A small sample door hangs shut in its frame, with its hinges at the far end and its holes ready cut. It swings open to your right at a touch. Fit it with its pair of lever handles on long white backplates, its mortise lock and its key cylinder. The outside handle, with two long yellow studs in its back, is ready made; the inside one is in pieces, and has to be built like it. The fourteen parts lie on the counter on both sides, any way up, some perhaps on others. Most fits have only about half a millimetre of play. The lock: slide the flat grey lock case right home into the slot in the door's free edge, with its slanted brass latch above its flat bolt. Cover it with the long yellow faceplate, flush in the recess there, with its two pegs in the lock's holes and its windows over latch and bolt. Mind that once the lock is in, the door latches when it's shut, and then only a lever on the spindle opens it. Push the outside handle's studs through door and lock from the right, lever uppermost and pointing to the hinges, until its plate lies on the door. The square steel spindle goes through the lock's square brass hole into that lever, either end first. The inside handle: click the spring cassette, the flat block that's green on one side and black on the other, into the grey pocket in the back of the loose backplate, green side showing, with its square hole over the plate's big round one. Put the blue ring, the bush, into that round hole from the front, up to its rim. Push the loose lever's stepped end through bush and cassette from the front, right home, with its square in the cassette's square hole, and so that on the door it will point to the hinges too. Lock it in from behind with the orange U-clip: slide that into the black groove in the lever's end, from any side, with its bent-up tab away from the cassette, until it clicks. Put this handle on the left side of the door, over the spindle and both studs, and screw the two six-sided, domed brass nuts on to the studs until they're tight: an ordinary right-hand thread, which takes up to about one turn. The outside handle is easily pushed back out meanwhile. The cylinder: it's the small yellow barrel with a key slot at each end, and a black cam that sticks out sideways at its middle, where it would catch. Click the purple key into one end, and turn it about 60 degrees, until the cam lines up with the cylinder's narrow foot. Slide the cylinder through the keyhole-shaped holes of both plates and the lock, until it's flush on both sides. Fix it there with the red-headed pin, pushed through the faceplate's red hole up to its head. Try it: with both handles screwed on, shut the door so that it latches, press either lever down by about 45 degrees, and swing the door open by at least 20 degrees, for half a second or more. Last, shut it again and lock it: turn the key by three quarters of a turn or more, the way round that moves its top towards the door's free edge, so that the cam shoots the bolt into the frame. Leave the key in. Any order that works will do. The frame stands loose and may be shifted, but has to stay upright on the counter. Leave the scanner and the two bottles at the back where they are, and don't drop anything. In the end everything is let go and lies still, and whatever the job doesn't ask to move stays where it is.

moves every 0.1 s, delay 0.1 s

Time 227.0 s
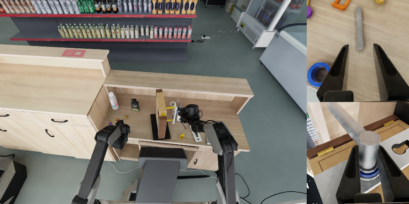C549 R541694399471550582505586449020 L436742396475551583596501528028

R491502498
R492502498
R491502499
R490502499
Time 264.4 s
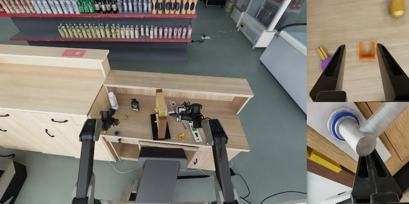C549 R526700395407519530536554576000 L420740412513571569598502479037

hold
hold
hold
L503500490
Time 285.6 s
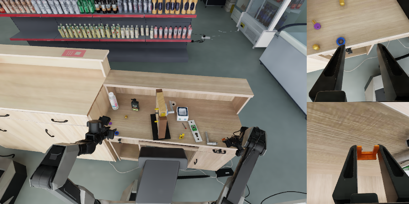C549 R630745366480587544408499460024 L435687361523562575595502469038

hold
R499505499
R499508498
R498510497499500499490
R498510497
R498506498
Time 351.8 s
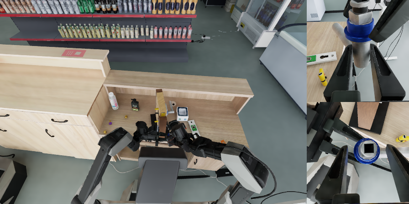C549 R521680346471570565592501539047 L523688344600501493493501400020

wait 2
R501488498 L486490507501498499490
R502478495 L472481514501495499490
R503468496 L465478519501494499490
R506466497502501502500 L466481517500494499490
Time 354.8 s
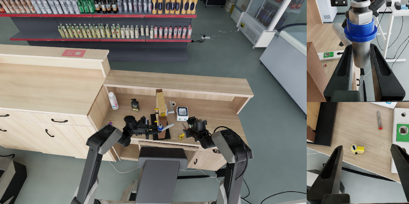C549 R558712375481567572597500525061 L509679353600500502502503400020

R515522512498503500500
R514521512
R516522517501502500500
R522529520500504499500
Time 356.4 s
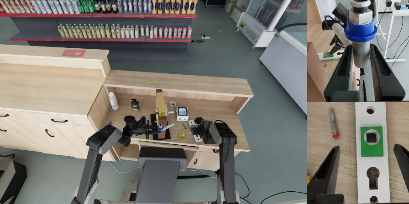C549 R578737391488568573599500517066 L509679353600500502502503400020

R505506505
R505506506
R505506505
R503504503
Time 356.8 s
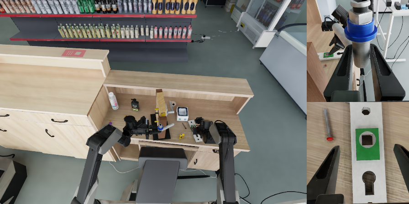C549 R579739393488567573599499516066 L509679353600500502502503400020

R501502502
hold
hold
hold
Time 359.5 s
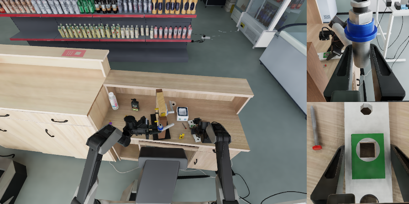C549 R578749398487567573598500517052 L509679353600500502502503400020

R499500500500500500460
hold
hold
hold
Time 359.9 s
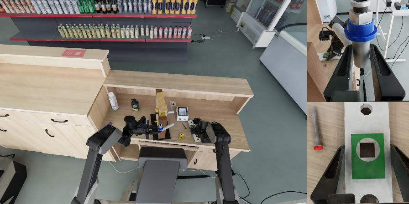C549 R578749398487567573598500517052 L509679353600500502502503400020

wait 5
R501485499
R501471499
R493453496501499500490
R486441494503498500490
R478439488503496500490
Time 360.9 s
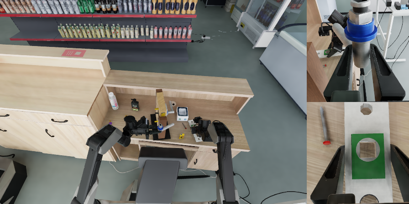C549 R576739394487570570598500518052 L509679353600500502502503400020

R475440485503495500490
R474442483502495501490
R474442483502496501490
R474441483503496500490
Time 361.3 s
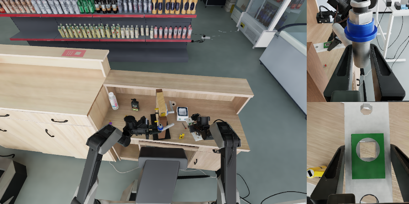C549 R565719386483571568597500524052 L509679353600500502502503400020

R473440483504495500490
R473441483503495501490
R473442482503495501490
R473441483504495501490
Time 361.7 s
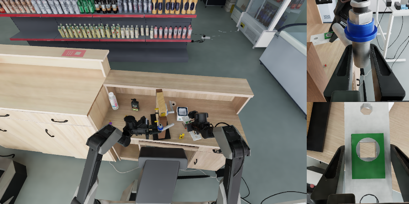C549 R556703379480573566596500530052 L509679353600500502502503400020

R472441483504495502490
R472441482503495502490
R473442482503495501490
R471443481503495501490
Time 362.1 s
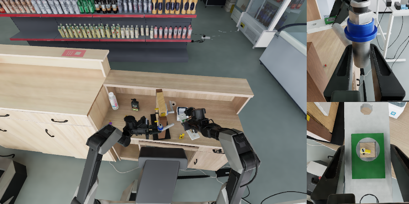C549 R545683370476573564593500536052 L509679353600500502502503400020

R469445480503494502490
R463452479503494502490
R460457479503494502490
R464469481502494501490
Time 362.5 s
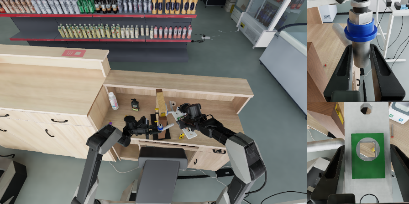C549 R532667362471572563591500542052 L509679353600500502502503400020

R472478487502495501490
R479486491501497501490
R484491494501498501490
R487493495
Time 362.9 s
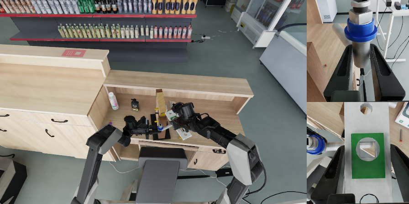C549 R525662359469572563589499545052 L509679353600500502502503400020

R490494496
R492494497501498501490
R492494498
R493495498
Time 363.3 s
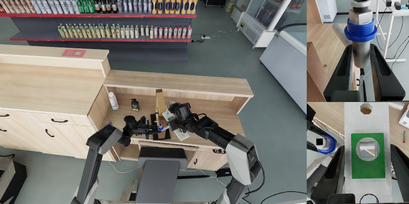C549 R522661357468571562589500546052 L509679353600500502502503400020

R494495498
R496499499
R497501499
R498501500
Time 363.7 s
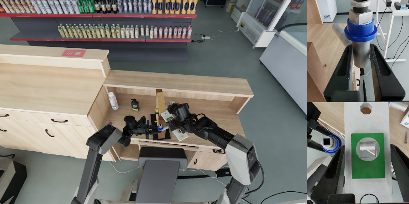C549 R520661357467571562588500547052 L509679353600500502502503400020

hold
hold
R499498501
hold
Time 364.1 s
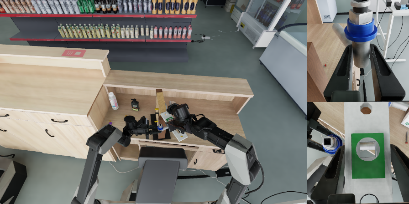C549 R520661357467571562588500547052 L509679353600500502502503400020

hold
R493499499
R486499497500499501490
R481500495
R481501494499498501490
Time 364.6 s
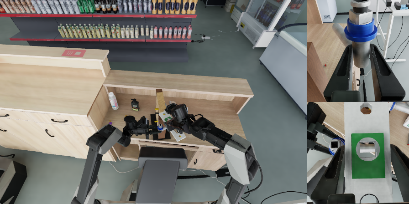C549 R516660356466570563588500547052 L509679353600500502502503400020

R482500494
R485500495500499501490
R488500497
R490500498
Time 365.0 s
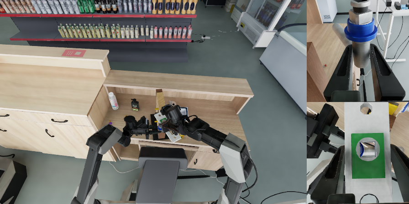C549 R511661354465570562588502548052 L509679353600500502502503400020

R491500498500499501490
R491501498
R492500499
R496502499
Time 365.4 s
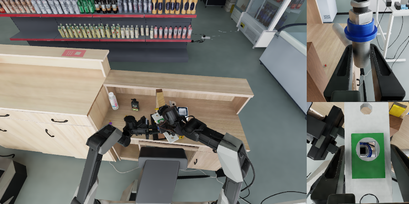C549 R507660354463569562587503549052 L509679353600500502502503400020

R500506499
R502505500
R502501500
R501498500
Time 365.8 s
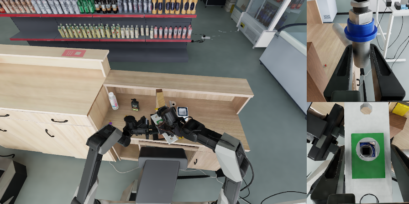C549 R507662354464570562587503549052 L509679353600500502502503400020

R501498500
R501498500
R502498501
R501498500
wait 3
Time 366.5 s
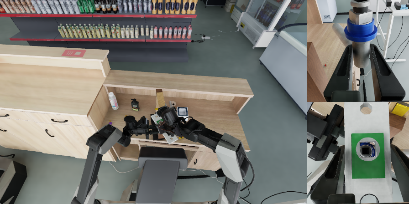C549 R507662354463569562588503548052 L509679353600500502502503400020

hold
R499503500500502501490
R498505500500503501490
R499506499
R499505499
R500505500
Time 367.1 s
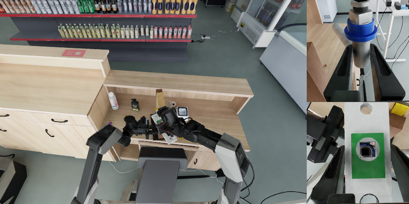C549 R507663354464569563588503546052 L509679353600500502502503400020

R500505500
R500506500
R500506500
R500505500
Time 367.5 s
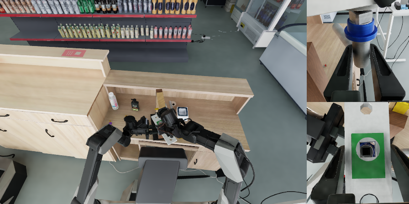C549 R507665354464569563589503546052 L509679353600500502502503400020

R500505500
R500505500
R500506500
R501506500
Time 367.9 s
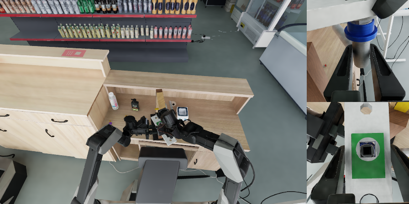C549 R507667354464569563589504546052 L509679353600500502502502400020

R501507500
R501509500
R500511500
R501512500 L501498500
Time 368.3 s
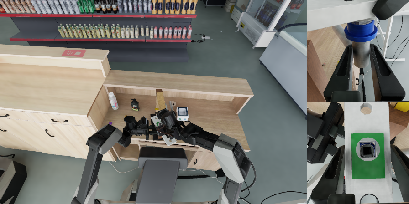C549 R507668354464568564589504546052 L509680353600500502502502400020

R500511500 L501498500
R500509500499500498490
R500508500
R500509500
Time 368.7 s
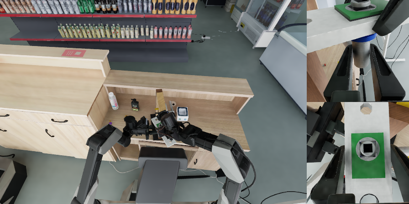C549 R507670354465569563589503546052 L509679352600500502502502400020

R500509500
R500510500
R500510499498499498490
R501511499498499498490 L500498500
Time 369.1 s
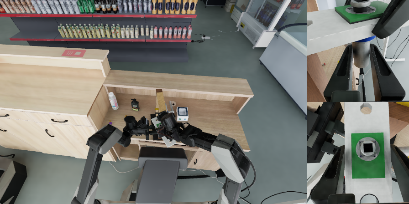C549 R507671354464568564589503546052 L509680353600500502502501400020

R501512499498499498490 L500498500
R501514498498499497490 L500498500
R501515498497500497490 L500497499
R500500500500500500490 L500497499
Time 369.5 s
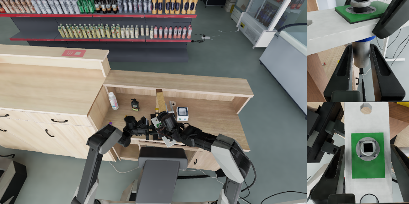C549 R507671354464568564588503547052 L509680353600500502502501400020

L500497499
L500498499
R500505500
R500505500
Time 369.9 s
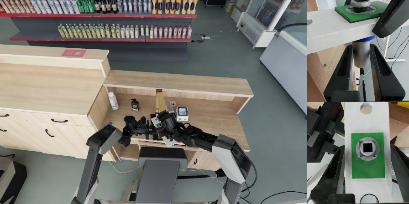C549 R507670354463568564588504547052 L509679353600500502502502400020

R500505500
R500505500
R500505500
R500504500499500499516
R500503500499500499516
R500502500500500500513
R500497500 L499503503
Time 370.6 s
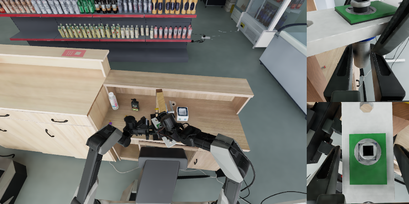C549 R507673354464569563588503547066 L509678352600499501501503400020

R501495500 L499504504
R501495500 L499503503
R501496500 L499503502
R502489496 L499502501
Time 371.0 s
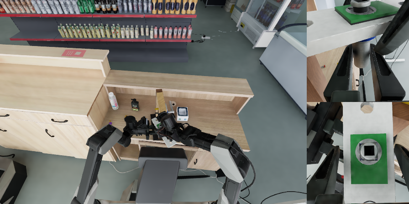C549 R507672354464569563588503547067 L509679352600499501501503400020

R503481492
R506469489
R507462488
R505471492
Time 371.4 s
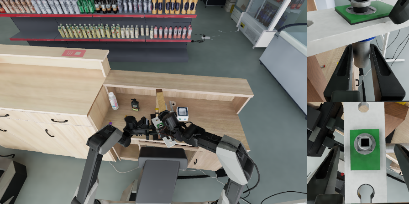C549 R510664350465570563588502547067 L509679352600500501501502400020

R515480495501500501500
R527487496
R526489497
R528500502500502501500
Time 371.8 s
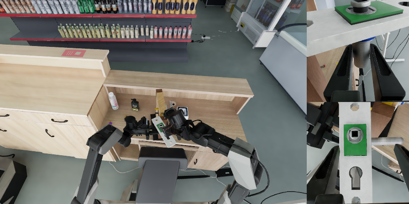C549 R518658348464569563588503547067 L509679352600500501501502400020

R530514505
R533520507
R534519507499502499494
R534519507499503499494
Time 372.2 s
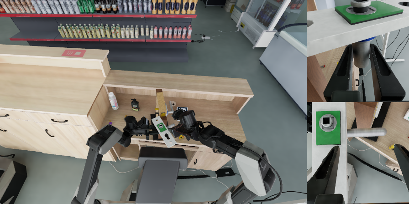C549 R529665350465570562589503546063 L509679352600500501501502400020

R534519508500503499500
R533520507 L514505496500502500490
R532519507 L527511492500505500490
R532520506499503500500 L536513488499507499490
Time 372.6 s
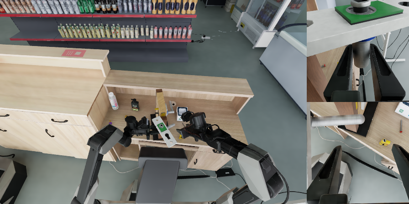C549 R540672352466570563589502546061 L513681352600500500500501400020

R523514505 L527508490499505499490
R524515505 L526507492500504499490
R527518506499501499500 L530507492501505499490
R533524506498502498500 L535512490500507499490
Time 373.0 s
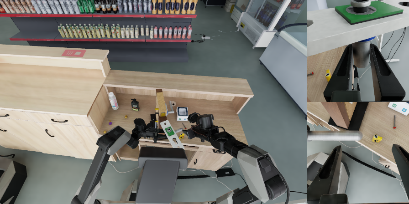C549 R549678354467571563590503544061 L524686348600500494494501400020

R521516505 L523507491500505499490
R522518505498503499495 L509501496
R525520506499501500495 L502496500
R532525506 L501495501
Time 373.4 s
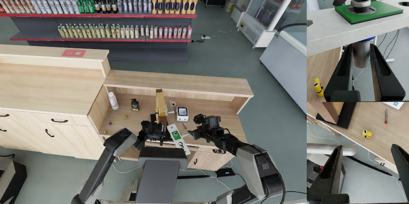C549 R559685356468571563590502544057 L530688344599499488488500401020

R534526506498503499500 L500496501
R534526507497503499500 L500497500
R533526506497502499500 L500498500
R533526506498503499495
